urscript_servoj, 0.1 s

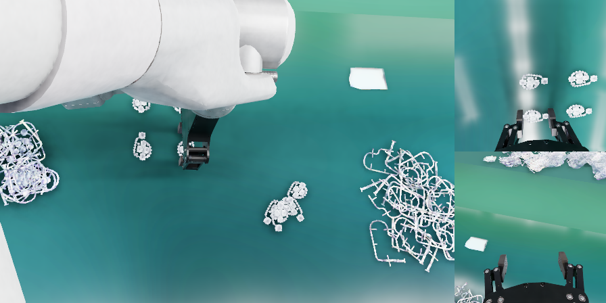R joints -5 13 24 -118 -16 54 52, 461 -326 145, 79 19 -58, 25 -97 3, 71. L joints -96 14 131 -83 121 -42 33, 414 86 16, 0 0 -100, 100 -2 0, 34. Camera 144 209 703, 34 -23 -91, -8 -97 21
servoj([-0.0951, 0.2188, 0.4225, -2.0597, -0.2778, 0.9431, 0.9026]) # right
rq_move(0) # right
servoj([-1.6752, 0.2444, 2.2828, -1.4405, 2.1042, -0.7415, 0.5830]) # left
rq_move(132) # left

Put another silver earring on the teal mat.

servoj([-1.6754, 0.2450, 2.2841, -1.4374, 2.1068, -0.7384, 0.5865]) # left
rq_move(169) # left
